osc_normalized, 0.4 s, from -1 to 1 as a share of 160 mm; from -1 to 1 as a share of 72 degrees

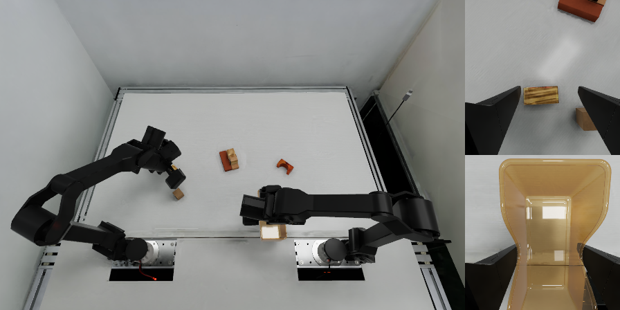R 97 -111 69, 24 0 -97, 1 -100 0, 73. L 280 227 58, 30 -33 -90, -76 -64 -2, 77. Camera -119 10 828, 51 0 -86, 0 -100 0

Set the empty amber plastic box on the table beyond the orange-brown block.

[0.606, -0.419, 0.007, -0.004, 0.004, 0.030, 0.25, -0.047, 0.140, 0.002, -0.009, -0.003, 0.032, -0.75]
